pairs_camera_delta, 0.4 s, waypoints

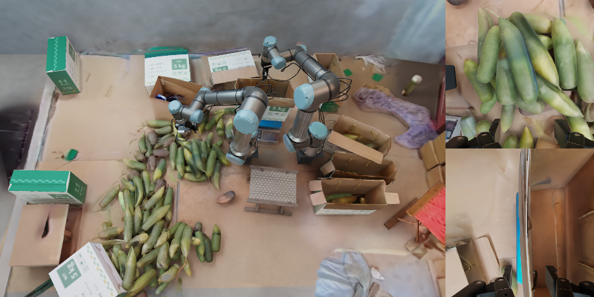R 277 -478 2092, 0 46 89, -12 88 -46, 45. L -209 -107 2012, 18 40 90, -98 1 20, 68. Camera 2039, 0 -45 -89

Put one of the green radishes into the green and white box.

R: position x=+51 y=-28 z=-49 rotation rx=-7.0 ry=+8.4 rz=+25.8 grip=+4 | L: position x=+24 y=+79 z=+2 rotation rx=+10.8 ry=-9.0 rz=-6.0 grip=-3
